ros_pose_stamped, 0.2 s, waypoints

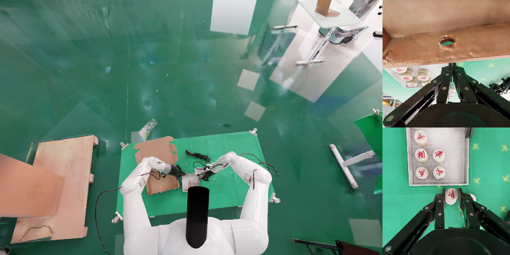R 375 -74 52, 0 38 -93, 100 2 1, 24. L 410 56 25, 1 -45 -89, 100 2 0, 2. Camera 55 0 1442, 48 -2 -88, -7 -100 -2
right_pose: {position: {x: 0.3747, y: -0.0738, z: 0.0518}, orientation: {x: -0.688, y: -0.700, z: -0.136, w: 0.135}}
right_gripper: {position: 0.0241}
left_pose: {position: {x: 0.4099, y: 0.0562, z: 0.0249}, orientation: {x: 0.682, y: 0.694, z: -0.161, w: 0.166}}
left_gripper: {position: 0.0017}

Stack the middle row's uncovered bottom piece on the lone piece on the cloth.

right_pose: {position: {x: 0.3742, y: -0.0849, z: 0.0449}, orientation: {x: -0.689, y: -0.699, z: -0.135, w: 0.136}}
right_gripper: {position: 0.0202}
left_pose: {position: {x: 0.4097, y: 0.0564, z: 0.0249}, orientation: {x: 0.682, y: 0.694, z: -0.161, w: 0.166}}
left_gripper: {position: 0.0000}
